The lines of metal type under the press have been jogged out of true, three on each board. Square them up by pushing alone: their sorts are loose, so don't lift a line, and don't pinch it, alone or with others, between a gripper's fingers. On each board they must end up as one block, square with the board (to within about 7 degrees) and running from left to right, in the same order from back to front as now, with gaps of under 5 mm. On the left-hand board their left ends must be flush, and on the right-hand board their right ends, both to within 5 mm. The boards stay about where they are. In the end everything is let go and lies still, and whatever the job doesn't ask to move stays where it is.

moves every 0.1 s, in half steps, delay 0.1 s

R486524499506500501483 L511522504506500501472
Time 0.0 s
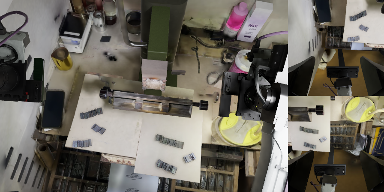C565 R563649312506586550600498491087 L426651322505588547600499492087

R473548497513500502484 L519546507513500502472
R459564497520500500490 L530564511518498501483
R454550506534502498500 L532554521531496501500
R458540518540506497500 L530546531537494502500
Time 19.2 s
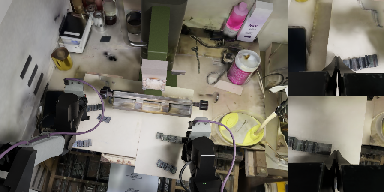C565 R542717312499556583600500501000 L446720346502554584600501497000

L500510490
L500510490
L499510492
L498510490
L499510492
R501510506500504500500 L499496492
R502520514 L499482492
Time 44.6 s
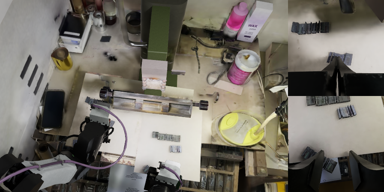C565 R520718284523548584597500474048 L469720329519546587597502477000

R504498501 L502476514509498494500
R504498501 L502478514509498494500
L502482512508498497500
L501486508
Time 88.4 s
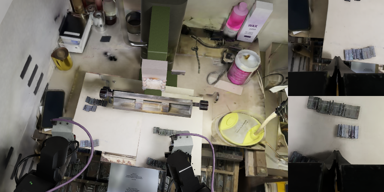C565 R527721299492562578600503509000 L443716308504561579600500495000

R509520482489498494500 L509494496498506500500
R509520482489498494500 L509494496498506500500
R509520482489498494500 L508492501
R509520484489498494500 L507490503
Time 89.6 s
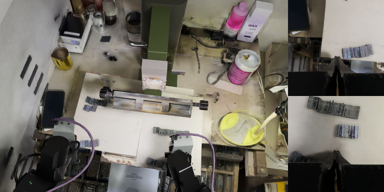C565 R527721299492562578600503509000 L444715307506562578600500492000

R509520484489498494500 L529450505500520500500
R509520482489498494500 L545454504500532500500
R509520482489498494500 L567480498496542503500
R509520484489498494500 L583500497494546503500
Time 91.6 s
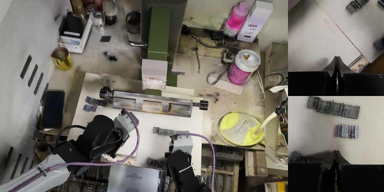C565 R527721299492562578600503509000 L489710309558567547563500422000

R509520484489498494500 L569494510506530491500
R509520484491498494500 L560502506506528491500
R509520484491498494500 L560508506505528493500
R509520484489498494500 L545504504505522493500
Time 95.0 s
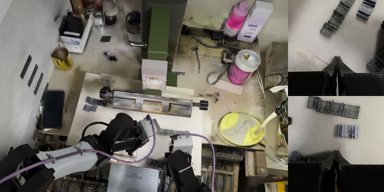C565 R527721299492562578600503509000 L505721311571562533542501409000

R509520484489498494500 L496520499
R509520484491498494500 L494520499496498503500
R509520484491498494500 L491520497495498505500
R509520484491498494500 L489520494493498505500
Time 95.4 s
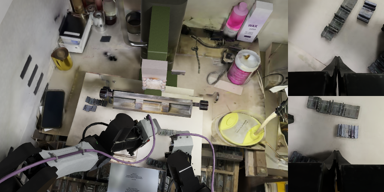C565 R527721299492562578600503509000 L506721312572560534542501409000

R509520484491498494500 L489520494493496507500
R509520484491498494500 L489520494493496507500
R509520484491498494500 L487520494493496507500
R509520484491498494500 L489520494493496505500
R509520484491498494500 L489520494493498507500
R509522484491498494500 L488520490493498507500
R509522484491498494500 L487520486493498507500
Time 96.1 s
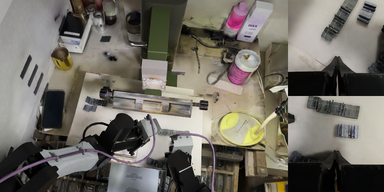C565 R527721299492562578600503509000 L507721312573560534542501409000

R509522484491498494500 L487520484493498507500
R509522484491498494500 L486520480493498507500
R509522482491498494500 L486520478493498507500
R508522478491498494500 L486520476493498507500
R510522476491498494500 L483520473493498507500
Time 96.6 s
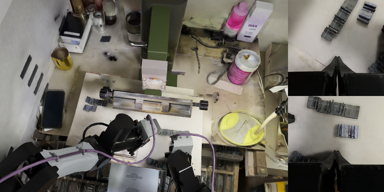C565 R527721299492562578600503509000 L507721312573559535542502409000

R510522474489498494500 L483520471491498508500
R509524472489498494500 L482520469491498508500
R509524472489498494500 L484518466489498508500
R509524472489500496500 L482518465489498508500
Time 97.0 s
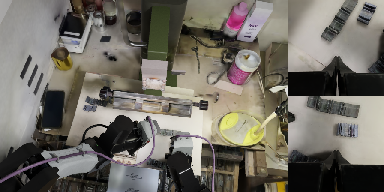C565 R528721298492562578600502509000 L507721312573558536543503410000

R509524472489500496500 L482518465489500508500
R507524472487498496500 L480518465489500508500
R507524470487498496500 L480518465489500508500
R507524470487498496500 L480518465490498510500
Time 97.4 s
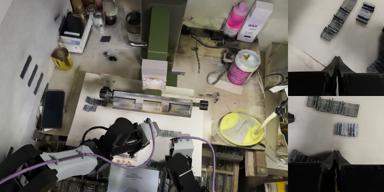C565 R528721297492562578600502508000 L507721310573558536542503409000

R507524470489498494500 L480518465490498510500
R507524470489498494500 L480518467490498510500
R507524470489498496500 L478518467488498510500
R507524470487498496500 L478518467487498508500
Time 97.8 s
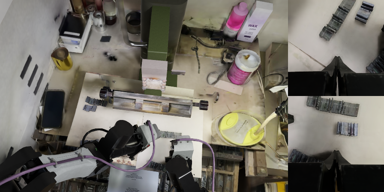C565 R528721296493562578600501508000 L507721309573558536542503409000

R507524470487498496500 L478518465489498508500
R506524475487498496500 L478518469490498510500
R506524477487498496500 L479518473490498510500
R506524479487498496500 L480518477490498510500
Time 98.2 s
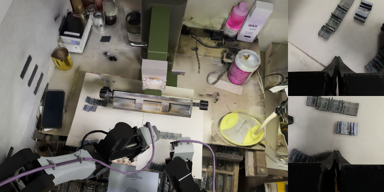C565 R528721295493562578600502508000 L507721307573558536542502409000

R506522479487496496500 L480518477490498510500
R506522479489496496500 L480518477490498510500
R506522479489496496500 L480518477490500510500
R506524479489496496500 L481518483492500510500
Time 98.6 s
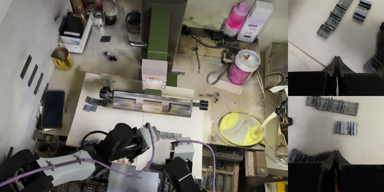C565 R528721295493562578600502508000 L506721306573558535543502410000

R504524479487496496500 L483518487493500507500
R504524479487496496500 L486516490495500507500
R504522479489496496500 L486516490495500507500
R504522479489496496500 L488516492495500507500
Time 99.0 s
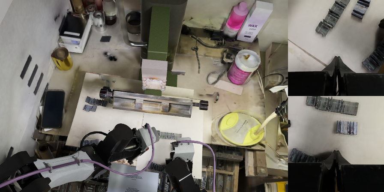C565 R528721295493562578600502508000 L506721305573559535543501410000

R505522481489496496500 L488516492495500507500
R505524481487496496500 L489516494495500507500
R505524481487496496500 L489516494495500507500
R505522481489496496500 L489516494495500507500
R505522481489496496500 L489516494495500507500
R505522481489496496500 L489516494495500507500
R505524481487496496500 L491516494495500507500
R505522481489496496500 L491516494495500507500
R505522481489496496500 L489516494495500507500
R505522481489496496500 L489516494495500507500
R504522477489496496500 L488516490495500507500
R504522475489496496500 L488516488495500507500
R503522473489496496500 L487516484495500507500
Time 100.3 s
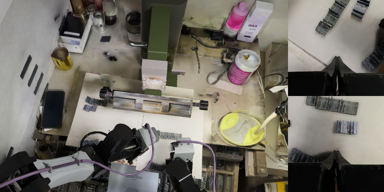C565 R528721294493562578600502508000 L505721305572560535543501410000

R503524471487498496500 L487516482495500505500
R503524471487498496500 L487516482495500505500
R503522471487498496500 L489516482495500505500
R505522469487498498500 L489516482497500505500
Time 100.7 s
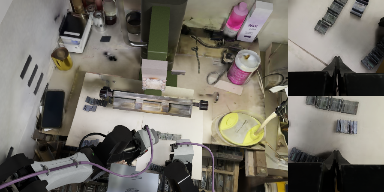C565 R528721293493562579600501508000 L505721304573560534542501409000

R505522469487498498500 L489516482497500505500
R503524473487496496500 L491516485497500505500
R504524477487496496500 L492516489495498505500
R504524479489496496500 L492516491495498505500
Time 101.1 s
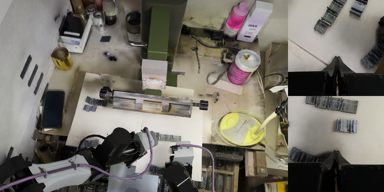C565 R528721292493562578600502507000 L504721302573560534542501409000

R502522479489496496500 L492516491495500505500
R503514485489496496500 L497508494495500505500
R504506491487496498500 L499502496497500505500
R506498497487496498500 L504494499497500505500
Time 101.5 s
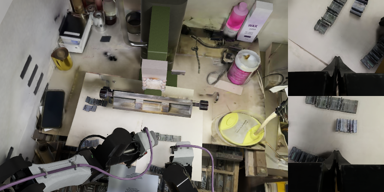C565 R528721292493562578600501507000 L504721302572560534542501409000

R503490504489494498500 L508488501497500505500
R501478506491494496500 L509476504
R500464512495494497500 L509464506
R497452517500494498500 L512452510
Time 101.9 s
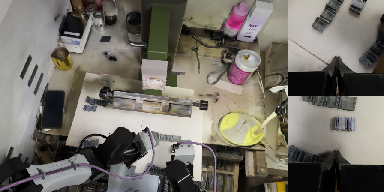C565 R529721291494567574600501507000 L504721301570564532542500409000

R493438528504494501500 L519440517503500495500
R486424537509494504500 L527428526508500490500
R480412548516494509500 L534416532512500486500
R473414556523494514500 L541416537517498481500
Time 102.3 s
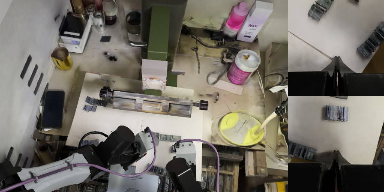C565 R533721287499575566600495507000 L500722298564572527542497409000

R468420561527494515500 L549416544520498476500
R468428559529494515500 L556414551523498471500
R466428561529494517500 L562410554527500467500
R465426563531496517500 L565408555527500467500
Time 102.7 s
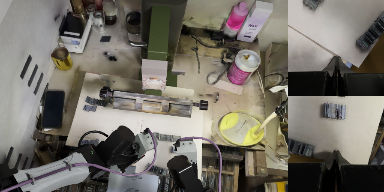C565 R534720286500577564599494508000 L497723296560576524543495410000

R465424565534496518500 L565408555529500466500
R466430561531496517500 L560414554527498467500
R473446552527498515500 L551430546523498471500
R476458545524498512500 L539450536518500476500
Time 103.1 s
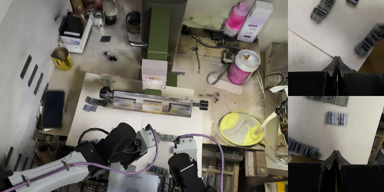C565 R532715289497574567599496509000 L501717299564571528542497409000

R480466538520500511500 L534462529515500481500
R483472531518500509500 L529470523513500483500
R486478525514500508500 L524474518512500488500
R491486518509500506500 L517482515508500490500
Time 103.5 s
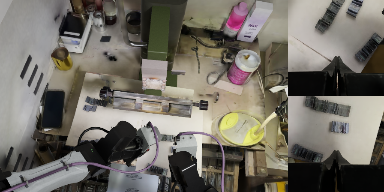C565 R530712292494570572600498510000 L504713301568567531542499409000

R494492509507500503500 L510488510505500493500
R497496505 L505494507
L502498502
hold
